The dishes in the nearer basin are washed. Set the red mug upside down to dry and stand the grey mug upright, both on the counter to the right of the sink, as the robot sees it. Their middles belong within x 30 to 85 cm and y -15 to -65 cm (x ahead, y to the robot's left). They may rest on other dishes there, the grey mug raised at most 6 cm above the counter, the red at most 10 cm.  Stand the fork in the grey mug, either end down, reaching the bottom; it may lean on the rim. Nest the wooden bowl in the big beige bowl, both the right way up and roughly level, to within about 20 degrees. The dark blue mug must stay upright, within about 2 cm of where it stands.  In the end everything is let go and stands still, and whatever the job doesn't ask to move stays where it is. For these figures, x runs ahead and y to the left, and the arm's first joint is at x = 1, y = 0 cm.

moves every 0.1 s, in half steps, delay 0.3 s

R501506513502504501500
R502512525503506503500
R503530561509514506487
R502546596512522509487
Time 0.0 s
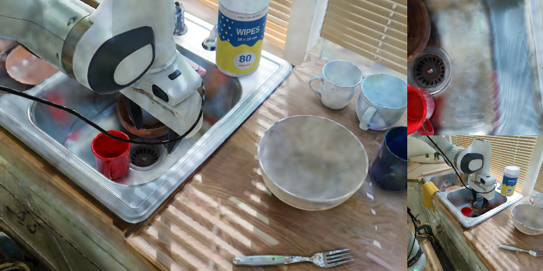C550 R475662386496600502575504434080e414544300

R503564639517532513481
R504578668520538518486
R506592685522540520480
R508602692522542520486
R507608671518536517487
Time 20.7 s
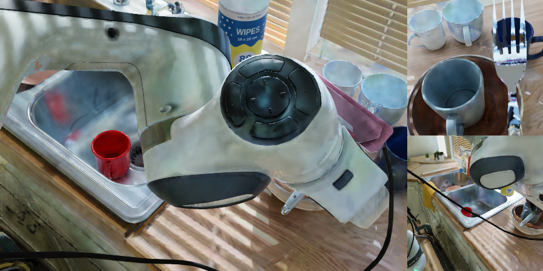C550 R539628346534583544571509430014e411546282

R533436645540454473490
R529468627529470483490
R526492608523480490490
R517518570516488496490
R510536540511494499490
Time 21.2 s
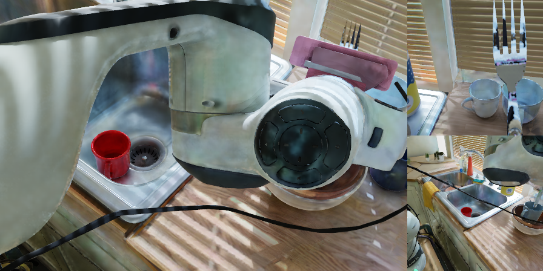C550 R546617370531560573592500461014e427550271

R503544513508496500490
R496546501508498500490
R489550493510496501490
R481556493512496501490
R476554496514494502490
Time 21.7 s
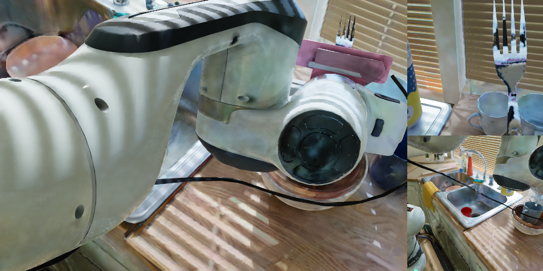C550 R550625381529557577594498466014e441554273

R473550499518494503490
R474536506518494503490
R477524510520494503490
R480508513518496503490
R483500516518496503490
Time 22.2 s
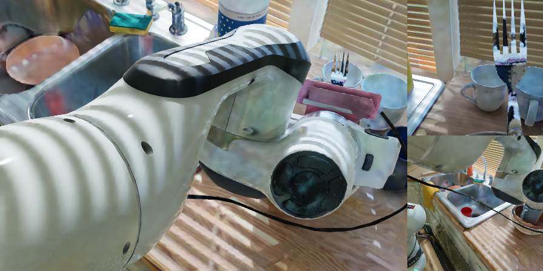C550 R550639376530559575594496465014e446557271

R485492517516496502490
R485486519516496502490
R485484519514496502490
R485484519514496502490
R485484519514496502490
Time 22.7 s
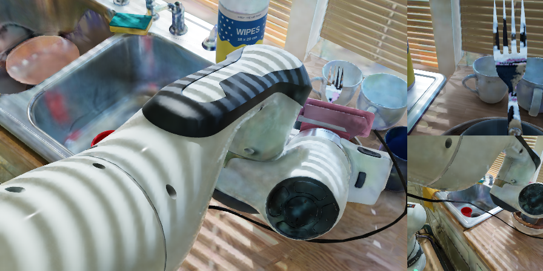C550 R549644375530558576594498465014e450560266

R485484519514496502490
R487484517514496502490
R491484512514496502490
R494484509512498501490
R497486503508498500490
R498490501
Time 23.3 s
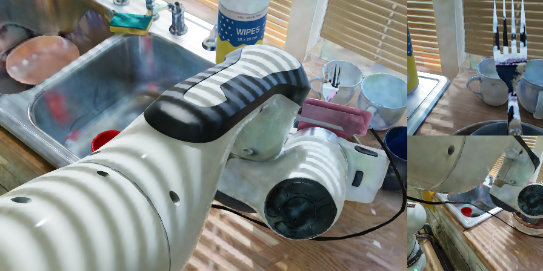C550 R548644377528557577594499466014e451562265

R498494499
hold
R499502496
R499504496
R500504494
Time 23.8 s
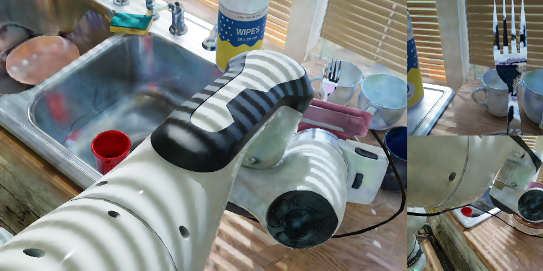C550 R547642378527552581595501468014e452565261

R500504494
R500504494
R501504496
R501504498
hold
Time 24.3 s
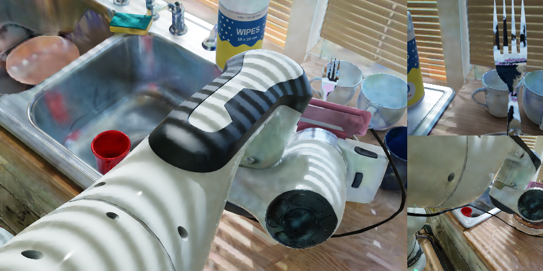C550 R547641378527552581595500468014e452565260

hold
hold
hold
hold
hold
hold
